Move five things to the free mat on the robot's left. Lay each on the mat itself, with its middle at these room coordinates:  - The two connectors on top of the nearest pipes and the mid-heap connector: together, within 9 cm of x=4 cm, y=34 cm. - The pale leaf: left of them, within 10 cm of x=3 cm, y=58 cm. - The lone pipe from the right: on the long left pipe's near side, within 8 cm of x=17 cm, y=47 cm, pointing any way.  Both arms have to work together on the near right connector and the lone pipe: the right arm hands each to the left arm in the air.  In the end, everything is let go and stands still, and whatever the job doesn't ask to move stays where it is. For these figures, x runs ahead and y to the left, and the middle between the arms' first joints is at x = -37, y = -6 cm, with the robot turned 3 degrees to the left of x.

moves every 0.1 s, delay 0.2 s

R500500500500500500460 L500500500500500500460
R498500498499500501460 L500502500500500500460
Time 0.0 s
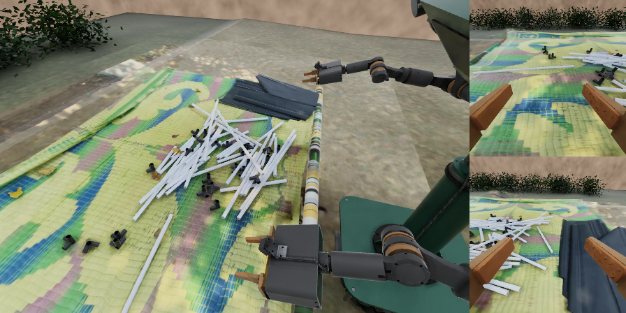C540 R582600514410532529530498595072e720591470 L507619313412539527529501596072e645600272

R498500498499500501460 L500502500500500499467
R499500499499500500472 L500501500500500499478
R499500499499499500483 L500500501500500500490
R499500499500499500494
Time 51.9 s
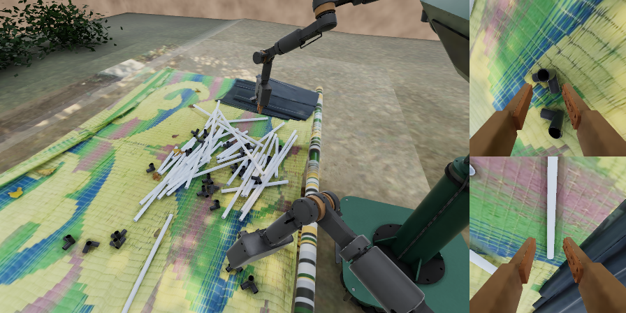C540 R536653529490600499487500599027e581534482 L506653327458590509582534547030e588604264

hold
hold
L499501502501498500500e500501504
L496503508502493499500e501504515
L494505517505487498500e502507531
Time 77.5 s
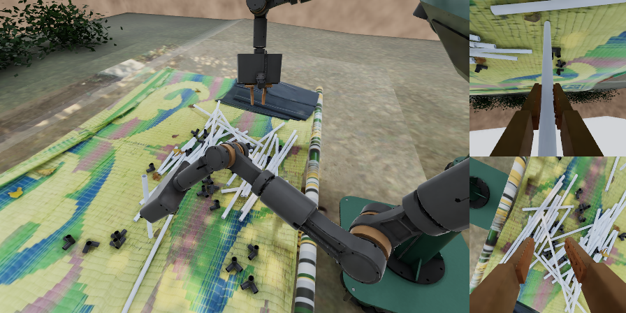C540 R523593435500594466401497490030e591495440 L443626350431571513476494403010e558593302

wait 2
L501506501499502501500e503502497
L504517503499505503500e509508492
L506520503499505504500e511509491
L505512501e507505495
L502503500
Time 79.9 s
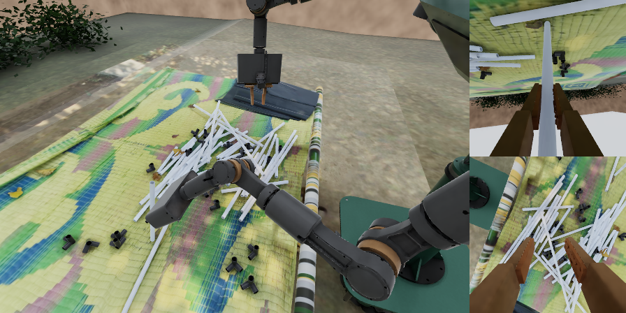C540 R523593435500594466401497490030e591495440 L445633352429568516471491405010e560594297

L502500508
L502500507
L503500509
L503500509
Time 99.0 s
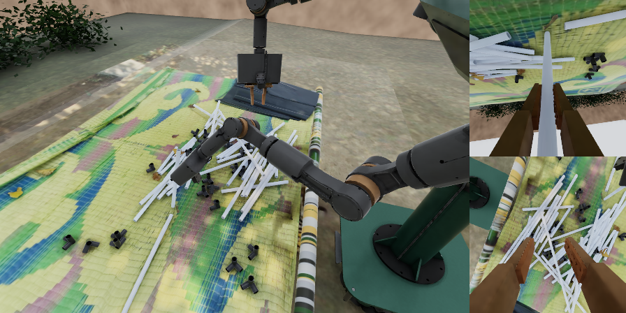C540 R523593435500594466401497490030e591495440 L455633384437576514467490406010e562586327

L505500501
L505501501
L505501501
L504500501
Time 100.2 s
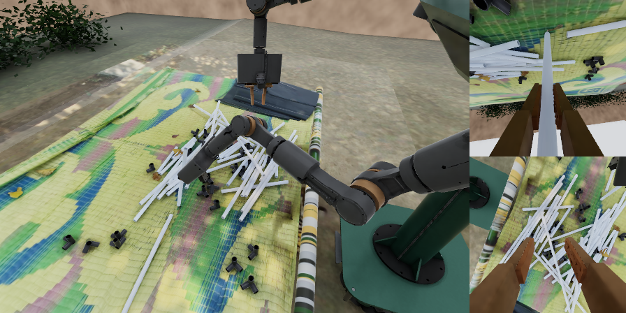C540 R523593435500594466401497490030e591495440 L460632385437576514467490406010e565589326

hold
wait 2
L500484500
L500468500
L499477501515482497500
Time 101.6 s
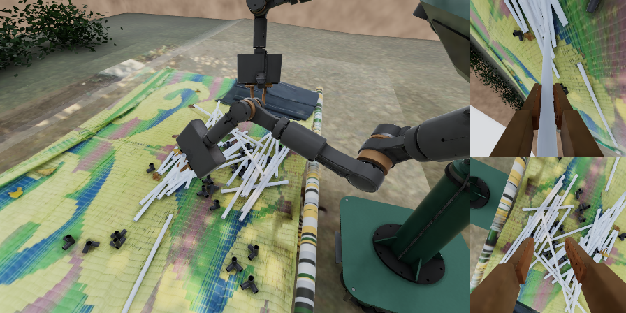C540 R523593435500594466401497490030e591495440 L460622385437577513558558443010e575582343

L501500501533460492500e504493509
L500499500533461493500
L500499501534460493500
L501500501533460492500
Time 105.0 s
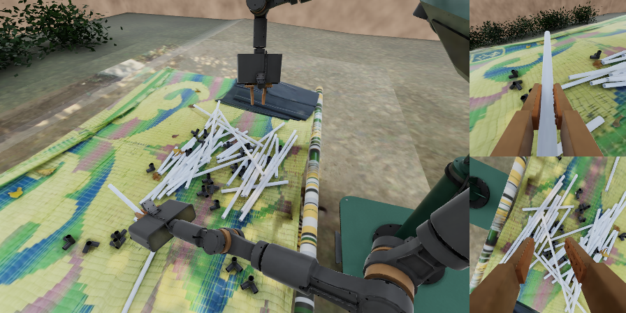C540 R523593435500594466401497490030e591495440 L435639351422535553560515578010e560594283

L530529443499513495500e497482445
L531525441499511493500e498479450
L530520442498509493500e499478454
L529515445498508493500e499478460
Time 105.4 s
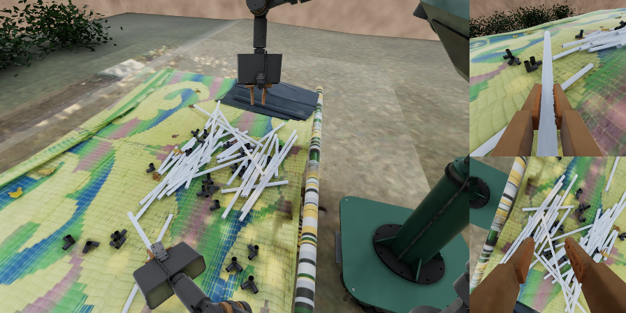C540 R523593435500594466401497490030e591495440 L446650333435538566574512566010e559589261

L527511449499507493500e500479467
L523507455499506494500e500481473
L519505463499504495500e500484479
L514502474499502496500e500488484
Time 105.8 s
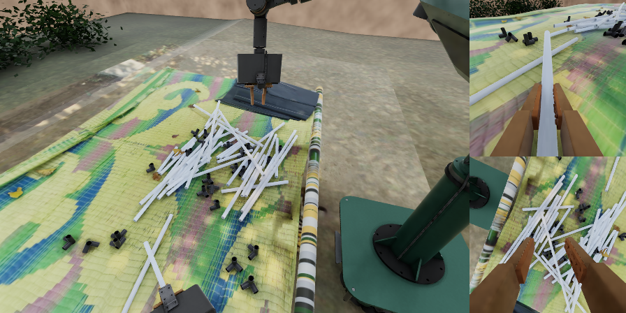C540 R523593435500594466401497490030e591495440 L460657308450545574584504555010e558579243

L508501485e500493491
L503501494e500498497
hold
hold
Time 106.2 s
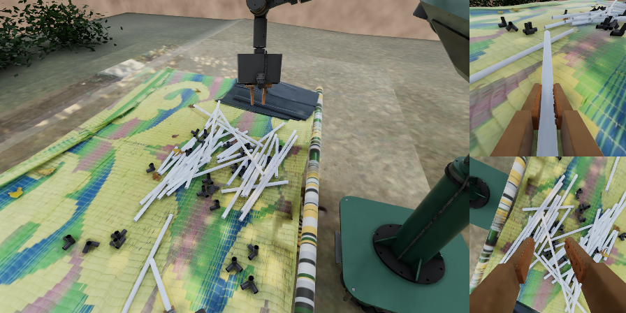C540 R523593435500594466401497490030e591495440 L464657299454548574585500553010e559575237

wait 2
L500501500
L500502500
L500503500
L500503500
L500503500
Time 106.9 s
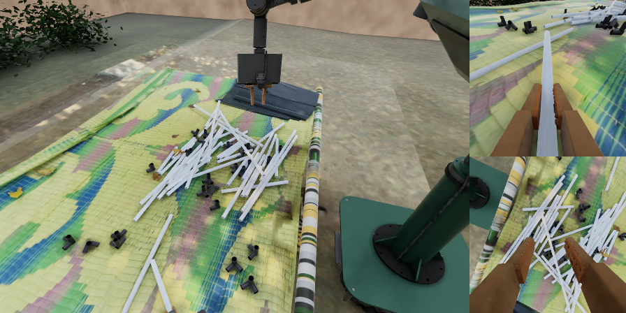C540 R523593435500594466401497490030e591495440 L465658298454548574585500553010e559575237

L500503500
L500503501
L500503500
L500503500
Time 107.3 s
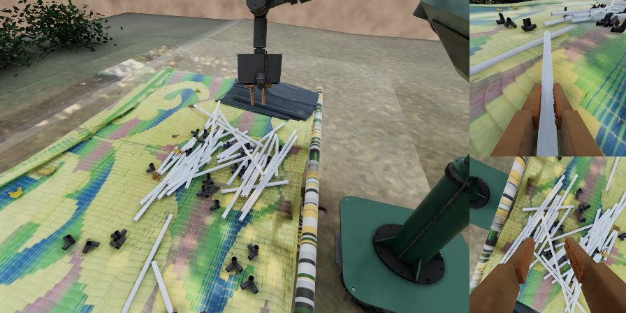C540 R523593435500594466401497490030e591495440 L465660298454549574585500553010e559576238

L500503500500501500500
L500503500
L499502500
L500502501
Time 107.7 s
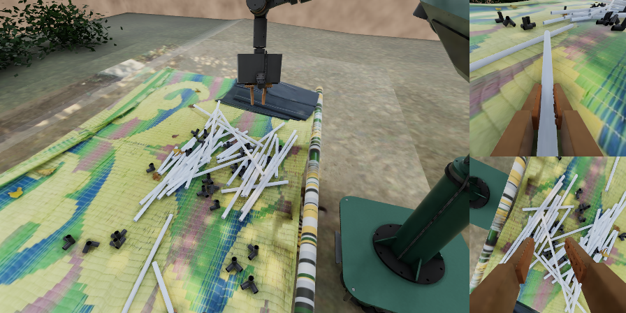C540 R523593435500594466401497490030e591495440 L465661298454548575585500552010e558576240

L500502500
L500502500
L500502500
L500502500
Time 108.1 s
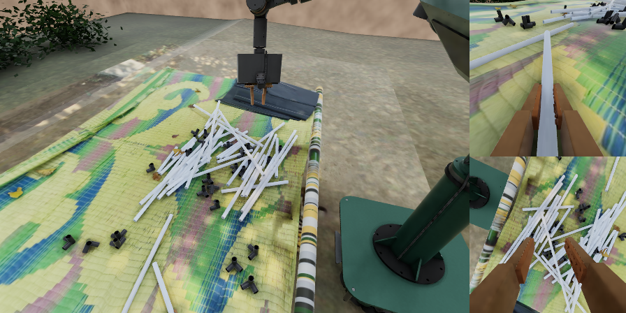C540 R523593435500594466401497490030e591495440 L465662298455548575585500552010e558577241

L500502500
L499502501
L499503500
L500503500
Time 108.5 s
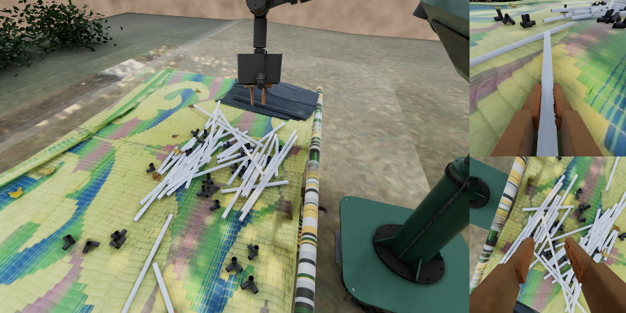C540 R523593435500594466401497490030e591495440 L465663298455548575585500552010e557577242

L500500500
L500500500
hold
hold
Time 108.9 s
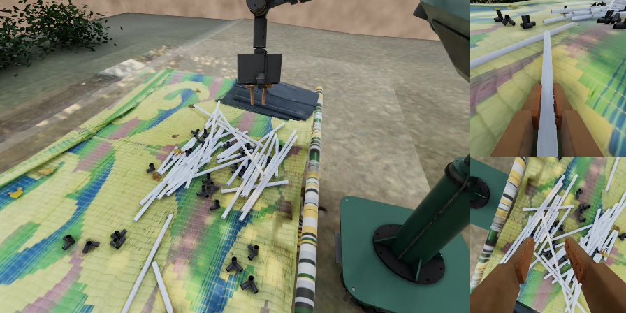C540 R523593435500594466401497490030e591495440 L465663299454548575586500552010e557578243

L500500500500500500515
L500500500500500500515
L500500500500500500508
hold
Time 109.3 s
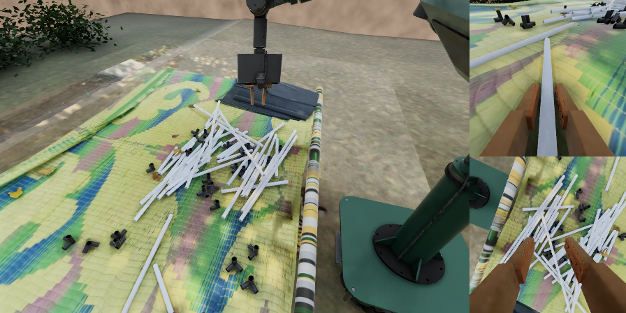C540 R523593435500594466401497490030e591495440 L465663299455548575586500552020e557578243

hold
hold
L500494500
L500488500
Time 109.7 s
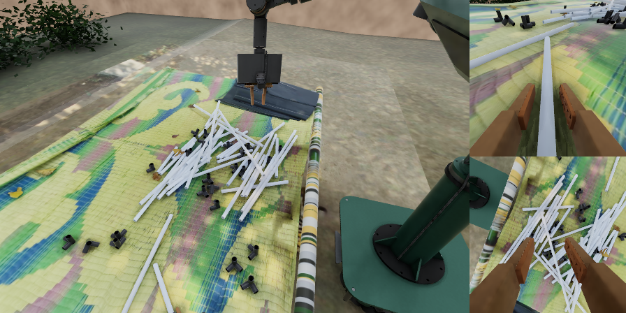C540 R523593435500594466401497490030e591495440 L465663299455548575586500552024e557577242

L500470499
L501454499
L501471498
L502494498
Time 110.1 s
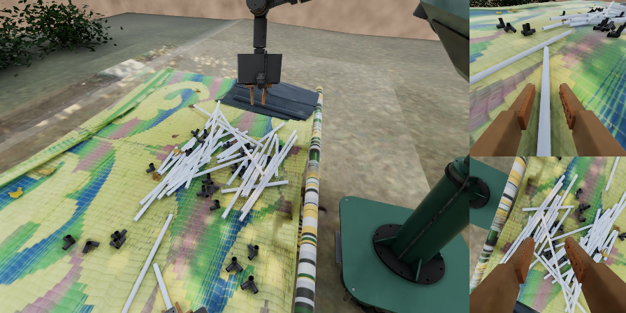C540 R523593435500594466401497490030e591495440 L465654300455548575586500552024e559574236

hold
hold
hold
hold
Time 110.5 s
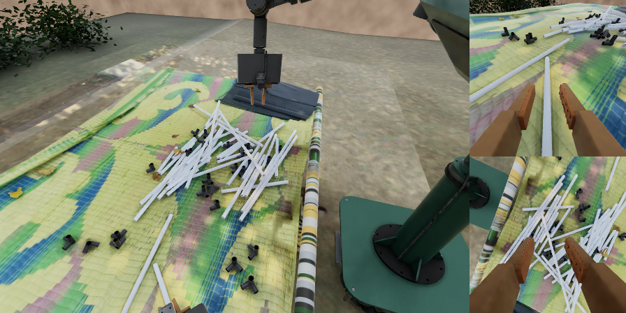C540 R523593435500594466401497490030e591495440 L465649299455548575586500552024e560569231

L498501502e500502502
L492503510500497502500e500509509
L484507522500494503500e500518517
L478509534500493504500e499525528
L472508543500491504500e499530538
L470508550500488503500e500533547
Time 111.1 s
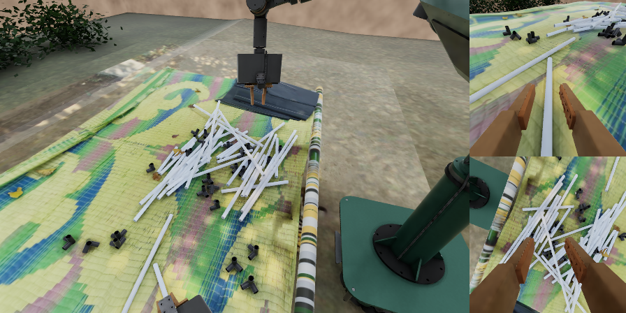C540 R523593435500594466401497490030e591495440 L461652305449548572582503556024e560575237

L470506557501487503500e501533555
L474504562501486502500e501530563
L478502565500485499500e502525568
L485500568501486497500e502519572
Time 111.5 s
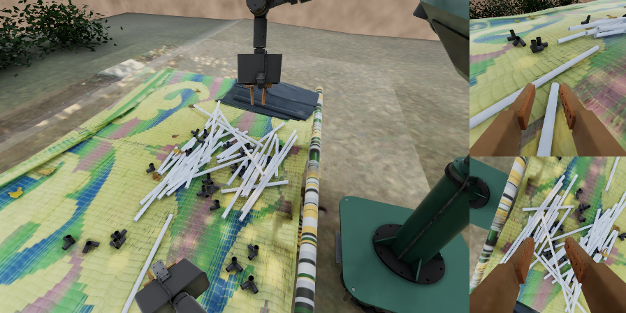C540 R523593435500594466401497490030e591495440 L448656325435546560570508571024e560588257

L491498568501487496500e504513575
L499497567500488494500e506507573
L507494567500489492500e507501570
L512492562500491492500e508496564
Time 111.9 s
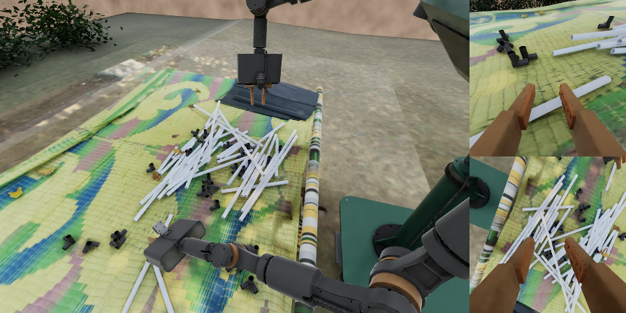C540 R523593435500594466401497490030e591495440 L442657351426550544554506584024e561595286

L516492554500494492500e508493555
L516493545500496493500e508491545
L513494534500497495500e506492533
L509496520500498497500e503495519
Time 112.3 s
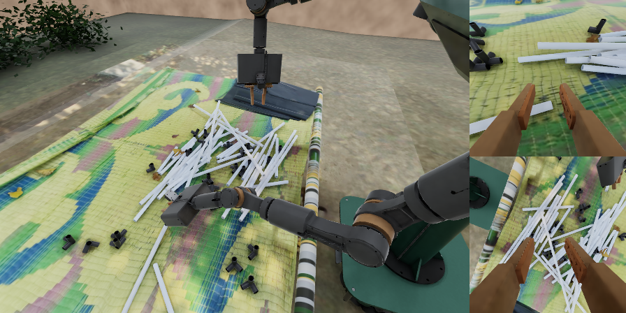C540 R523593435500594466401497490030e591495440 L447655375427560534544502590024e564594311

L504497509e501498507
hold
hold
hold
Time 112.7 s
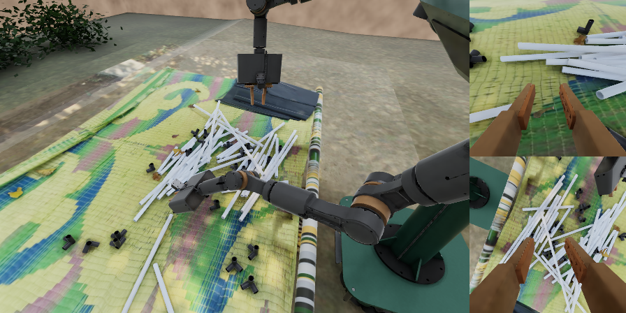C540 R523593435500594466401497490030e591495440 L450654382429562533542500591024e566592319

hold
L499501500
L499503499
L500503499
L500503500
L499503500
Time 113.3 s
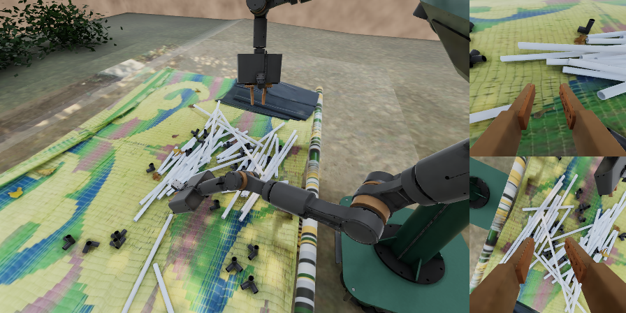C540 R523593435500594466401497490030e591495440 L450654382429562532542500591024e566592319

L499503500
L499503500500499500495
L499503500500499500495
L500503501
